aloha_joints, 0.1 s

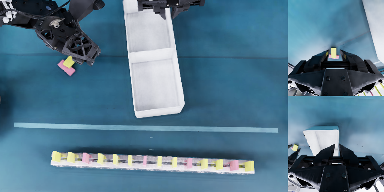R joints -31 31 -11 1 69 53, 248 -45 76, 1 1 -100, 10 -99 -1, 13. L joints 31 8 37 0 43 -31, 162 195 19, 2 -2 -100, -48 -88 1, 40. Camera -167 6 798, 27 1 -96, 1 -100 -1
[0.534, 0.140, 0.654, 0.009, 0.745, -0.541, 0.60, -0.537, 0.546, -0.187, 0.019, 1.197, 0.924, 0.20]

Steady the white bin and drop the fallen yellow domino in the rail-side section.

[0.533, 0.150, 0.668, 0.009, 0.743, -0.543, 0.59, -0.535, 0.567, -0.175, 0.016, 1.197, 0.917, 0.18]
